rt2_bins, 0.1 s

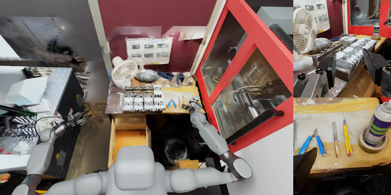R 587 -428 184, 74 -11 -67, -15 -99 0, 99. L 458 353 282, 60 -80 -7, -80 -60 0, 37. Camera -83 -27 1283, 56 -3 -83, -2 -100 3

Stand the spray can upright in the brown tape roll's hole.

0 128 128 128 128 128 128 0 128 128 128 128 128 128 158
